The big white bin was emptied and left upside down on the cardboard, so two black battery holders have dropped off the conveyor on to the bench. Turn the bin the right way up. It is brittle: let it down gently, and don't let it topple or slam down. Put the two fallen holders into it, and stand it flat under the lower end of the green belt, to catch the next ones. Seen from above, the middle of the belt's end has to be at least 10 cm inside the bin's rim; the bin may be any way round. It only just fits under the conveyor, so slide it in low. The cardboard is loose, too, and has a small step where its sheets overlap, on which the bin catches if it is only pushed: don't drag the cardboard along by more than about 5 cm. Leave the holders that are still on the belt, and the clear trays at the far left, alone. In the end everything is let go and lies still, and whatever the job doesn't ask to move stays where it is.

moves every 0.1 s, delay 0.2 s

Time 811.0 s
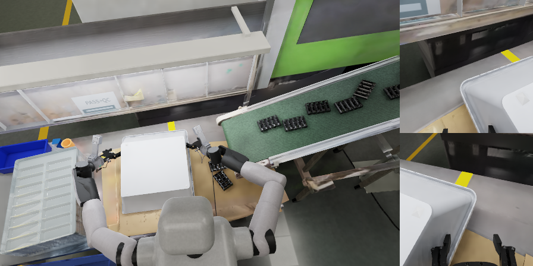C557 R488804430452559565584509554067e581743338 L375803414527560575595494470067e392765290

R483478497504495504500 L516478506506504497500
R483477498504495504500 L516478506506504497500
R483477497504495503500 L515478506506503498500
R482477497504495503500 L515479506506503498500
R483477497504495504500 L515479506506504497500
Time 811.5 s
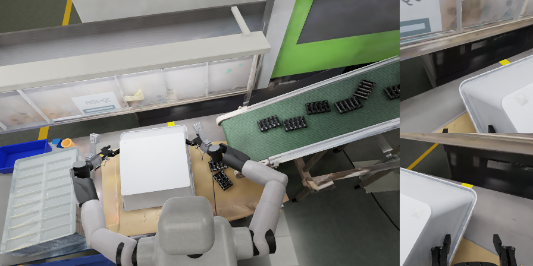C557 R488797432450554568583506556067e582742338 L375796416527555579595496470067e392765290

R483477497504495504500 L515479506505504497500
R483478496504495503500 L515477505505504498500
R483478497504496503500 L515476505506504498500
R483478496504495504500 L515478505506504497500
R483478496504495504500 L515479505506504497500
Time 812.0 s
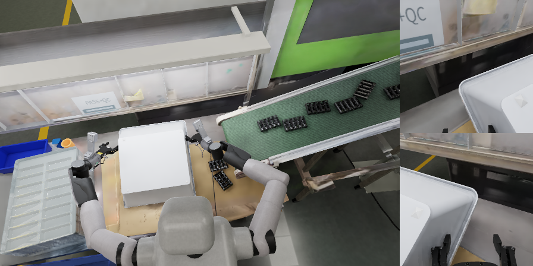C557 R487789435448549570582504557067e583740339 L375789417527550582595498470067e391765289

R483478496504495503500 L515478506506504498500
R483478497504495503500 L515478506506504498500
R483477497504495503500 L515478506506503498500
R484478496504495503500 L515477506506504498500
R484478497504496503500 L516478506506504498500
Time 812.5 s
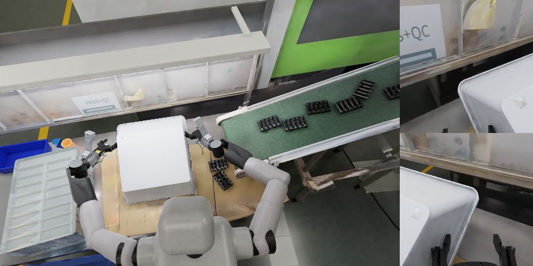C557 R486783437446544572581502559067e584738339 L374783418527545585595500469067e391765289

R484479497504496503500 L515478506505504498500
R484478497504496503500 L515477506505503499500
R484478497504496503500 L515477507506503499500
R484478498504495503500 L515478506505504498500
R485479498504495502500 L515479507505504498500
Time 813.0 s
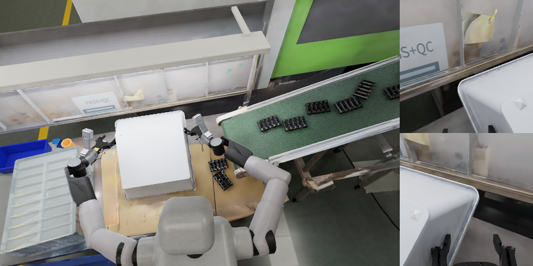C557 R486776439445539574580499560067e584737339 L374775420527540588595502470067e391764290

R485479498504496502500 L515478507505504498500
R485479498504496503500 L515479506505504499500
R485479498504496503500 L514479506505504499500
R485479498504496502500 L514479506505503499500
R485479498504496502500 L513478507505503499500
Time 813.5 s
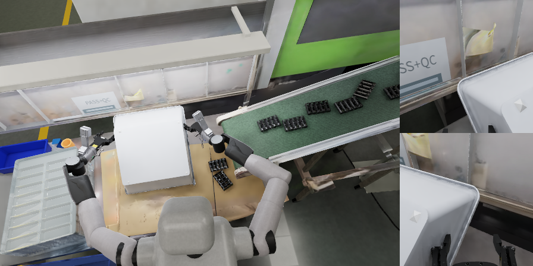C557 R486769442444534575579496561067e584735340 L374769422526536590595504470067e391764291

R485479499504496502500 L513478507505503499500
R484479499504496502500 L513479506505503499500
R484479499504496502500 L512480506505503499500
R485479498504497503500 L512479506505503499500
R485478498504496503500 L512479506505503499500
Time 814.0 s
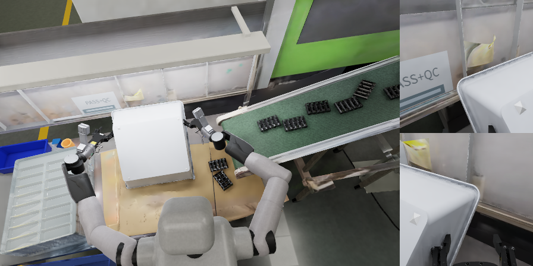C557 R485762445443529577579493561067e583733340 L374762424526531591595507471067e391763293

R485479498504496502500 L512480506505503499500
R485479499504496502500 L511479507505503499500
R484479498504496502500 L510479506505502499500
R485480498504496502500 L511480506505502500500
R486479499504497502500 L511480506505503500500
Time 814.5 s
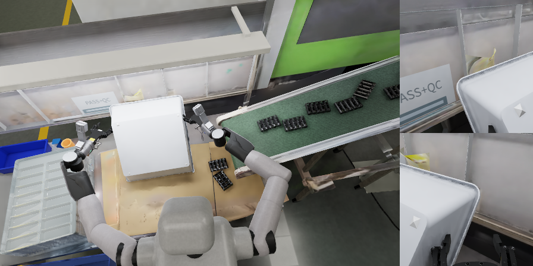C557 R485754447442523578578491562067e583731341 L374753427525526593595509472067e391762295

R486479499504497502500 L511479506505503500500
R486479499505497502500 L511481506504503500500
R487480499505496501500 L511482506504503500500
R486480499504496501500 L510482506504503500500
R487480499504497502500 L510482506504502500500
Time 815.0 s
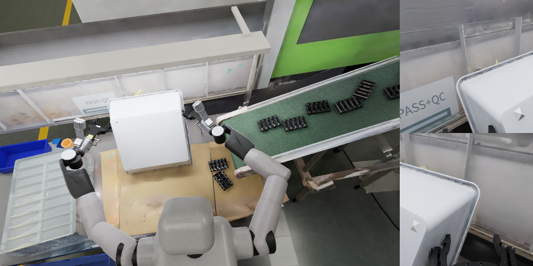C557 R485747450441518579578488561067e582730342 L374747428525521595595511472067e392761297

R487480499504497502500 L510482505504502500500e505500509
R487482499504497501500 L511483505504503500500
R488486497503497501500 L511486503503503499500
R487491494501497501500 L510492502502503499500
R487495493501497501500 L510496501
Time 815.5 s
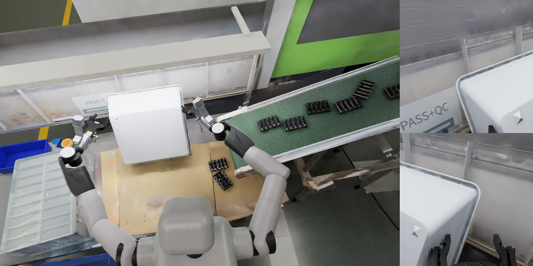C557 R484741452441514579578485561068e580729343 L374741430524517595595513473068e393760299

R488495493501497501500 L510496501
R488495493501497501500 L510495501
R488496493500497501500 L510496501
R488496493500497501500 L510496501
R488496493500497501500 L510496501
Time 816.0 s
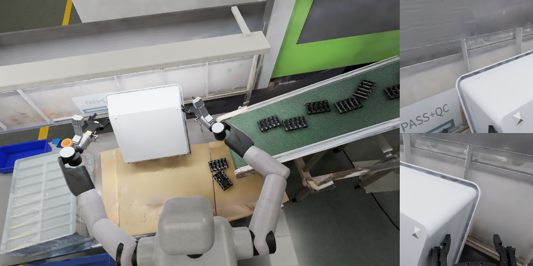C557 R484740453440513579578485561068e580728343 L374740431524516596595513473068e393759300

R488496493501497501500 L510496501
R488496493501497501500 L510496501
R488496493501497501500 L510496501
R488496493500497501500 L510496501
R488496493500497501500 L510496501
R489495488501497501500 L512495495501503500500
R490494482503497501500 L513494489502503500500
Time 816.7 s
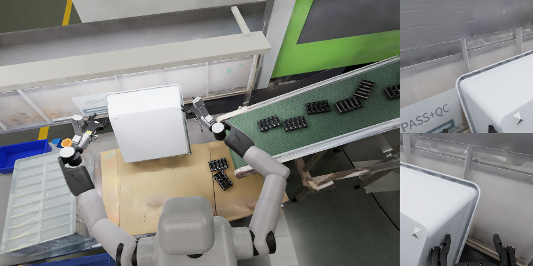C557 R484740452440513579578486561068e581729342 L373740431524516596595513473068e392760299

R490494478503497501500 L514494486502504499500
R489496480502496501500 L513495489502504499500
R489496480502496501500 L513495488501504500500
R489497478503497501500 L514495486501504500500
R490497476503497501500 L514496485502505499500
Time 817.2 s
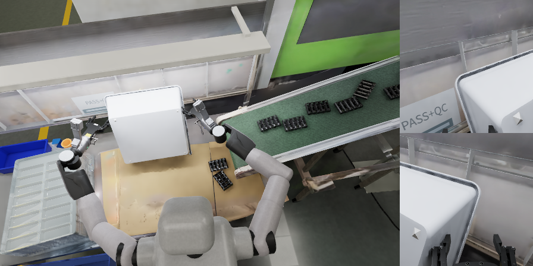C557 R485738448440510580578484560068e584729341 L374739425525515596595514473068e392762295

R490498476502496500500 L515496485502505499500
R489498476502496500500 L515496485501505500500
R489499477502497501500 L515496486501504500500
R489500477502497501500 L515497486501505500500
R489500476502496500500 L515497486501505499500
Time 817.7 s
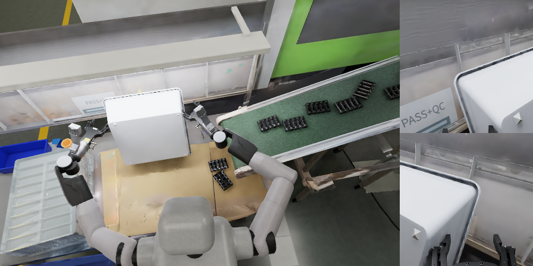C557 R486737441441506580579482559068e588729338 L375738419527514595595515471068e391764290

R489500475502496500500 L516496485501505499500
R489500475502496501500 L516496484502505500500
R488500474502496501500 L516496484502505500500
R488500476501496500500 L516496486502505500500
R488501476502496500500 L516496486501505500500
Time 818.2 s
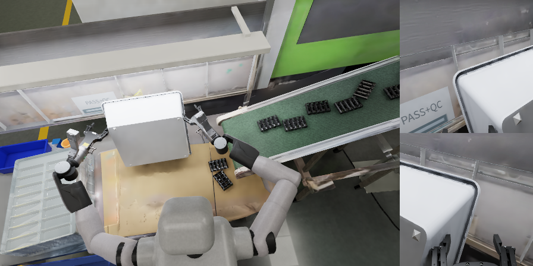C557 R487736435441502581579480558068e592730336 L377737412528512595594515470068e391767284

R489501475502495500500 L517497485502505500500
R489502473502495501500 L517498484502505500500
R489502473502495501500 L517498484502505499500
R489503474502495500500 L517498484502504499500
R489503476502496500500 L517499486502504499500
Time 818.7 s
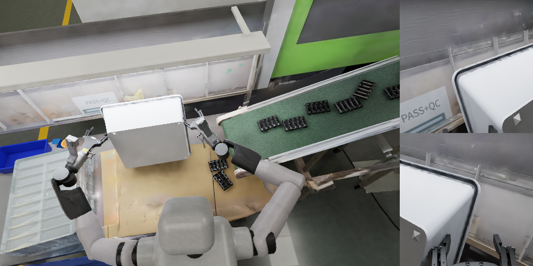C557 R488735428441499581579478557067e596731333 L378737405529511595594516469068e392769279

R489504475502496500500 L517499486502504500500
R489504474502495500500 L517500485502505500500
R489505473502494500500 L517501484502505500500
R489505473503495501500 L517501484502504500500
R490505473503495500500 L517501484502504500500
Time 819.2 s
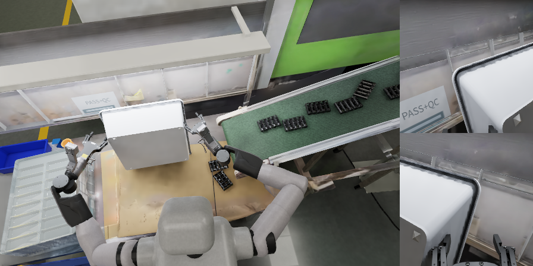C557 R489735420440494580579475557067e599732330 L379737397530508595594517470068e395773272

R489505474502495500500 L516502485502505500500
R489506475501495500500 L516502485501505499500
R490507474501495500500 L516503485501504499500
R490507473502495500500 L517503485501504500500
R490507474502495500500 L517503485502504500500
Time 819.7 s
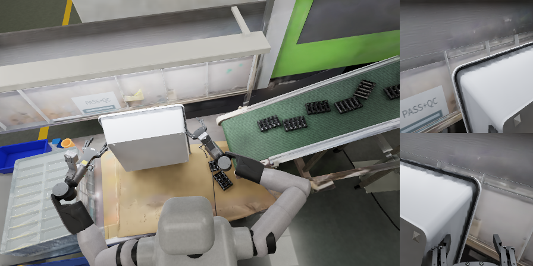C557 R490736414440490579578473556067e602733327 L380738391530506595594518470068e397775267

R490507474502495500500 L517504485502504500500
R490507475501495500500 L517504486501505500500
R491508475501495500500 L517505486501505500500
R491509474502495500500 L516505485501504500500
R491510474502495500500 L516506485501504500500
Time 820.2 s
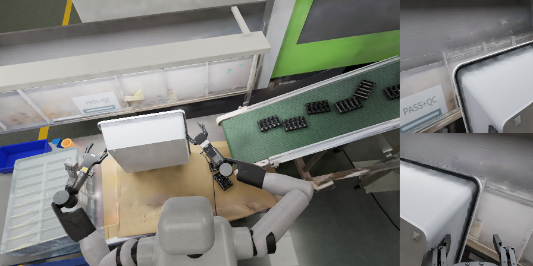C557 R491737407439485578578471555067e604734325 L381740384529503596594519471068e401778261

R491510474501495499500 L516506486500504500500
R491511475501495499500 L516507486500504500500
R491511476501495499500 L516507486501505500500
R492511476500495499500 L516507486501505500500
R492511475501496499500 L516507486500504500500
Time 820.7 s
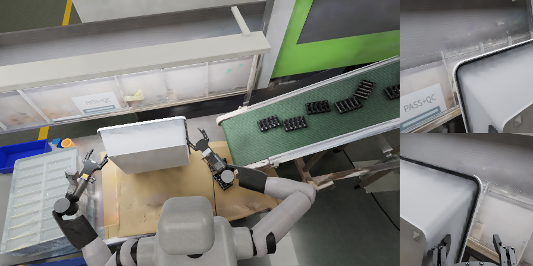C557 R492739400438481576577468555067e606735322 L382742377529501596594520471068e406780256

R492511475501496500500 L517507486500504500500
R493512476501495500500 L517506486501504500500
R493512476501495499500 L517506486501505500500
R493511478500496499500 L517505489500505500500e504498486
R493511479500496499500 L517506489500504500500e504497484
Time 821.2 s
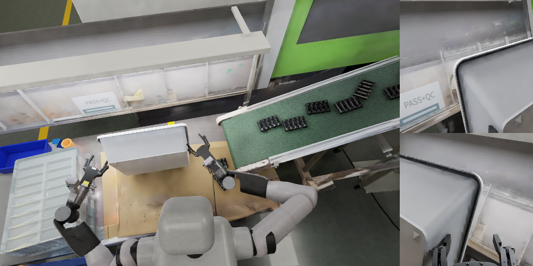C557 R493741392437477574576466555067e608736319 L383746370529500596594521472067e411782249

R493512478501496499500 L517507488500504501500
R494513478501496499500 L517508488500504500500
R494514478500496500500 L517508488500505500500
R495513479500497500500 L518507487500505500500
R495513479500497499500 L518507487500504500500
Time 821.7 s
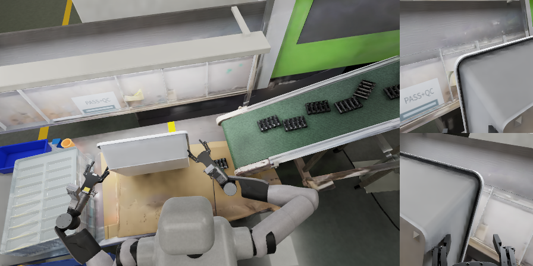C557 R494744386436475572576464555067e609737317 L384749365528500596594521472067e414781244

R495512479501497499500 L518506488500504500500e506495482
R495512479501497499500 L518506488500505501500e504493482
R495511479500496500500 L518506488500505501500
R495511479500496500500 L518505488501504500500
R495510480501497500500 L518505488501504500500
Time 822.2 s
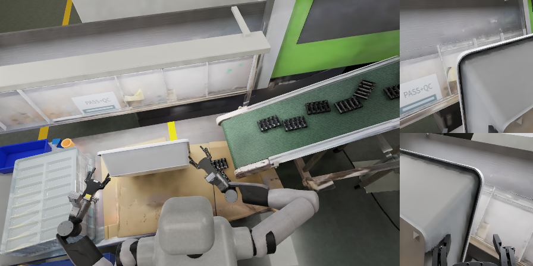C557 R495749380436473572576463554067e610739315 L385754358528500596594520473067e418780237

R495510480501497500500 L518505488501505501500e505493485
R495510480501497500500 L517504489501505501500e503492484
R495510479501496499500 L517505489501505500500
R495511480500496500500 L517506490501504500500
R495511481 L517506489501504500500
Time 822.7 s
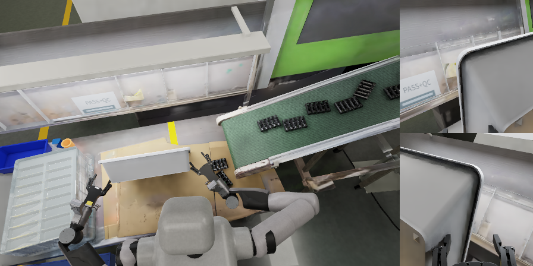C557 R496753374435471571575461553067e610741314 L386758352527500596594521473067e422778230

R495511481 L517506490501504500500e504492486
R494508484 L516502493501505501500e499491487
R494509484 L516504494500505500500
R494510483501497499500 L516505493501505500500
R495511482 L516507490501504500500
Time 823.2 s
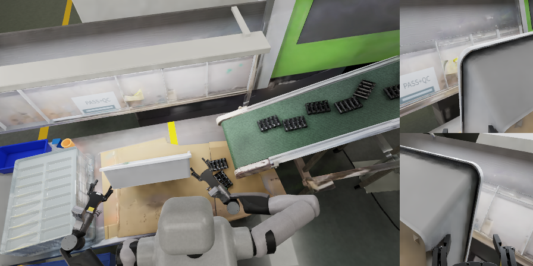C557 R497757369435471570575461553067e611742312 L387763347527500596594521474067e425775225

R494508485 L515504493501504500500e501492490
R494510486 L515505495501504500500e499491489
R494512485 L515508495500504500500
R494512486 L515509496500504500500
R494511485 L515508494500504500500
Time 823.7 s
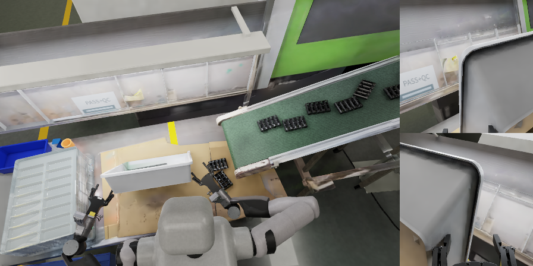C557 R498762364435471570575460553067e611744311 L388767343526500596594521474067e427773221

R495510484499498500500 L515508492500505500500
R494511482498497500500 L515509491500504500500e500491490
R494510483498497500500 L514507492500504500500e499489489
R494509482498497500500e501508492 L515507492500504499500
R494508481498497500500e501508491 L514507492500504500500
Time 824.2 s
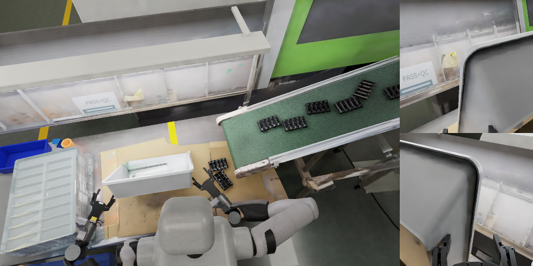C557 R499767360435472571575461554067e610746310 L389772338526501597594521475067e430770217

R495509481497497500500 L515508490500504500500
R495509481497497500500 L515508490499504500500e501489490
R495509480498497500500 L515508490499504500500e499487488
R495509480497497500500 L515509491499504500500
R495509481497497500500 L515509491499504499500
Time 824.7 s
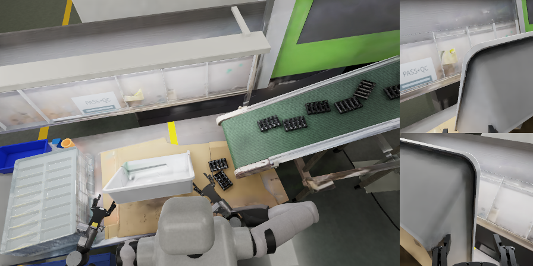C557 R499772354435475572575463555067e611749306 L389776332525502597595520475067e432767213

R495509481497497499500e502506489 L515509491499504499500
R495510481497497499500e503506488 L515509491499504500500e499489491
R496510481496497500500 L515509491499504500500e497487490
R495511482496497500500 L515510492498504499500
R496511483496497500500 L515510493498504499500
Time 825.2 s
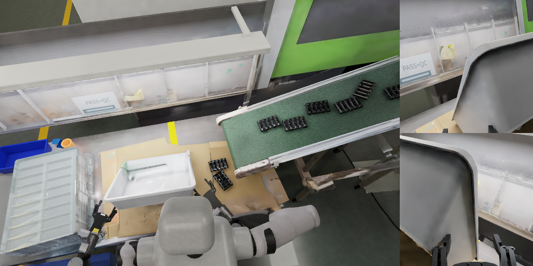C557 R500777348435479573575465557067e611751303 L390781327524504597595519475067e433763210

R495511483495497500500 L515510493498504499500
R495511484495497499500 L515511493498504500500e497491494
R496511484495497499500 L515511493498504500500e496489493
R496512484495497500500e502505489 L515512494498504499500
R496513484495497500500e501506488 L515512495498504499500
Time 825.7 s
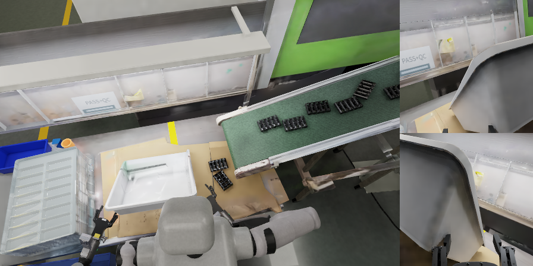C557 R501783344434486574574469560067e612752301 L391786322523508597595518476067e433759207

R496514485495498499500 L515512495498504499500
R496513485495498499500 L515513494497504500500
R496512487495498500500 L515513494497504500500e496492496
R496513490494498500500 L515513498497504499500e493493497
R496514493493498500500 L515514501497504499500
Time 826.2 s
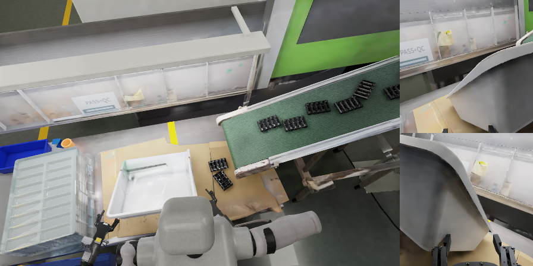C557 R501788340434492575574473562067e612753298 L391791319523511597596516476067e434757206

R495514494493497499500 L514514503496504499500
R495514494493497499500 L514514503496504499500
R496512495494498499500e501501495 L515512504497504499500
R496510499495498500500e501501496 L515511508498504498500
R496509503495498500500 L515510512498504498500
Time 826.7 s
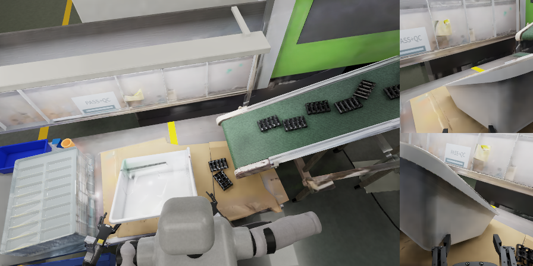C557 R502796339435502576574479564067e612753298 L392798318522517596596514475067e432755205

R496508506496497500500 L515510514498504499500
R496507507496497500500 L515509514498504499500
R495505505497498500500 L514508512498504499500
R495504506497498500500 L514507512498504499500
R494505507497497500500 L513507513498504499500
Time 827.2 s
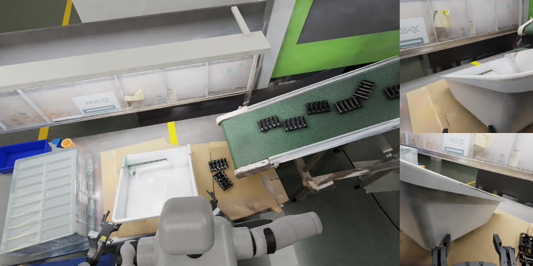C557 R503802343435510575574484566067e613753297 L393803322522521595596512475067e431758207

R495504509498497500500 L513506515499504499500
R495504509497498500500 L514507515499504499500
R495504509497498501500 L514507515499503499500
R495504508497498501500 L513507515499503499500
R494503509497498501500 L513507515498504498500
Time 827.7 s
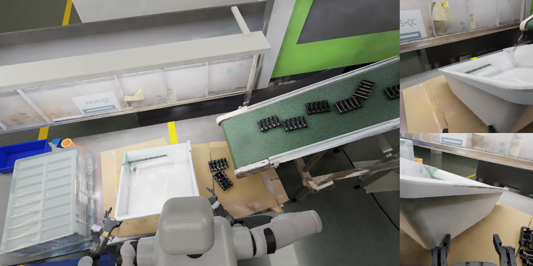C557 R503807349435517574573488567067e612752299 L393808328522525594596510475067e428761209

R493503509497497500500 L512507515498503499500
R493503509497497500500 L511507514499503499500
R494503509498498501500 L512506514499503499500
R494503509498498501500 L512507515498503499500
R493504509497498501500 L511507515498503499500
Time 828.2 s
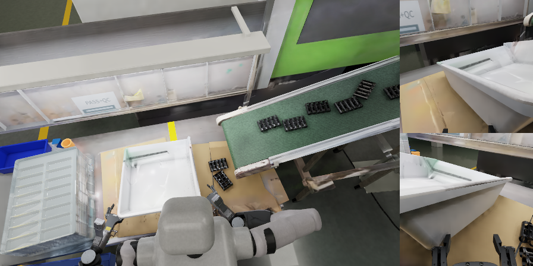C557 R504811355435523573573492568067e612751301 L394812334523528593596508474067e426764212

R493503509497498501500 L511506515499503499500
R493503509497498501500 L511506514499502499500
R493503509497498500500 L511506514499502498500
R493505508497498500500 L511508512499503498500
R493506506497497501500 L511509511499503499500
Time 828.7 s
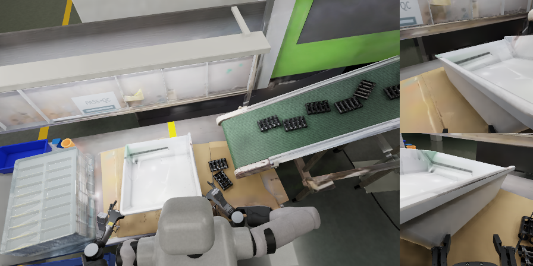C557 R504815360436528571573496568067e611751303 L394815339522532592596507475067e424766215

R493505503498497501500 L510508509499503499500
R494505501 L510508506
R493507498499498501500 L509510504499502499500
R494509497 L509511502
R495510496498499501500 L509514500
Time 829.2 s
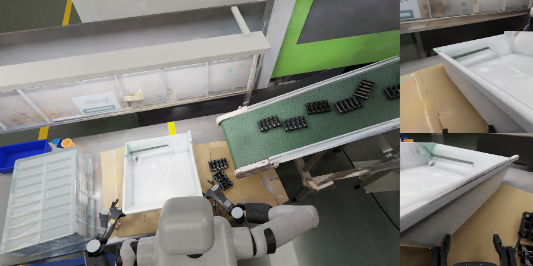C557 R505820364435531569573498569067e610752304 L395820342523533592596506474067e422769218

R500506496 L505514498499502498500
R500500500500500500500 L500500500500500500500
R500500500 L500500500
L506501502
L505498503
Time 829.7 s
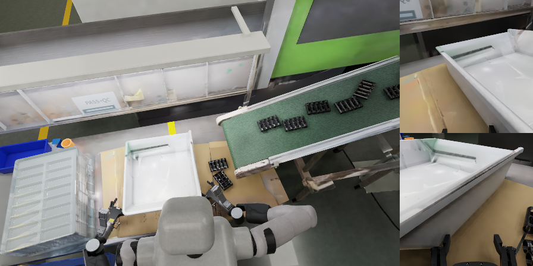C557 R504823363435532569572500569069e610753304 L393819343521534592597507475069e422769219

R505497499499499501500 L503498500
R508495497 L501499496500502499500
R512494497 L500499495500503499500
R512496498 L496499495499502499500
R513497499499500499500 L494500495
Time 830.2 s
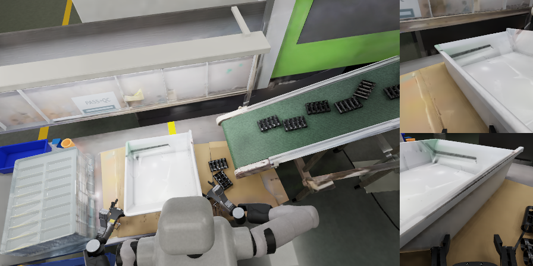C557 R506821363434532568572501570069e611751304 L394820342523534591596506474069e422769218

R513498500 L494502495499501500500
R512498501 L495502496
R509499501 L495501497
R511497499 L494497495499500500500
R514494498499501499500 L492493493
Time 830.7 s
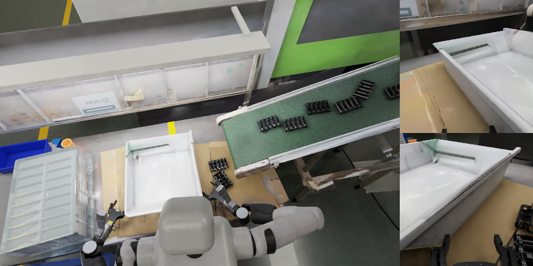C557 R509819361433533567571502570069e614747301 L393820340526534590596505471070e420767218

R516493497 L491491492498500500500
R516492497499501499500 L491491492
R513495498 L493493494
R509498501 L496497497
R506501502 L498499499
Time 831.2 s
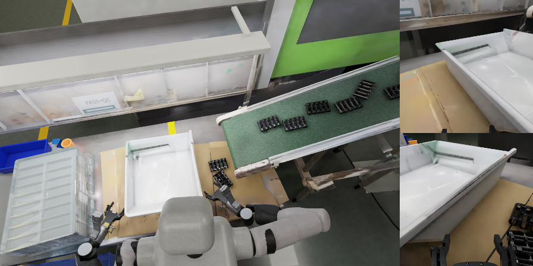C557 R514816359433534566571503570069e617743299 L390816336526536590596503471070e419765216

R505501502
R505501502
R504502502
R504501502
R503501502
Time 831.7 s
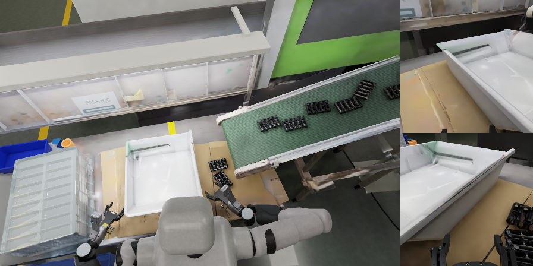C557 R515815359433534566571503570069e617741298 L389816336526536590596503471070e419765216

R503501501
R502501500
hold
hold
hold
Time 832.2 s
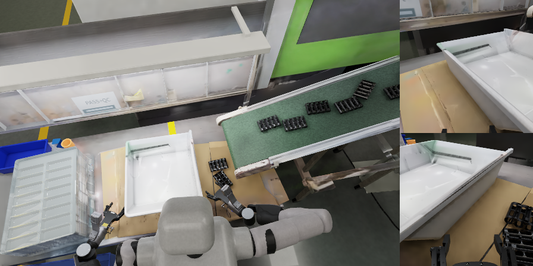C557 R516816359434534567572503570069e617741298 L389816336526536590596504471070e419764215

L499495496
L497489492
L495477484
L494467479
L493459481
L494456486
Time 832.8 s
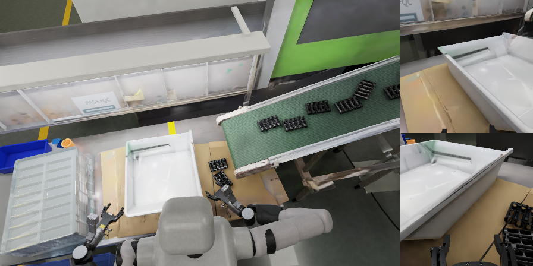C557 R516816359434534567572503570069e617741298 L388807331526535590596503471070e420760212

L496453492
L497453494
L498464496
L498476497e503497497
L499490498e503502500
